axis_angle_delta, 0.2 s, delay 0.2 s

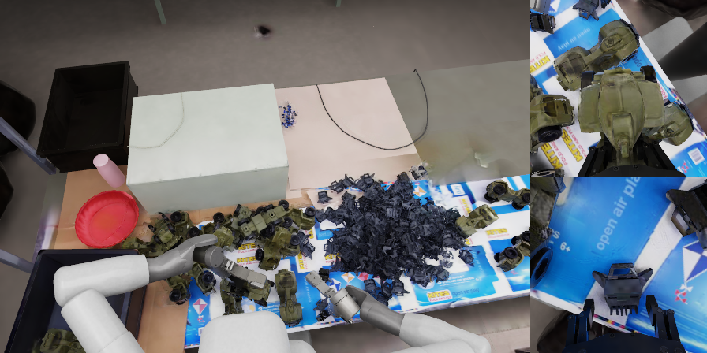R 210 -247 26, 7 6 -100, 56 -83 -1, 62. L 289 31 189, -19 -39 -90, -90 43 0, 26. Camera 45 -25 1352, 49 -3 -87, -8 -100 -1

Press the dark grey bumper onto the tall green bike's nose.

right position: 1.0 0.3 0.4; rotation: -0.68 0.74 -0.01 5.1; gripper: 6.2
left position: 0.0 0.0 0.0; gripper: 0.0
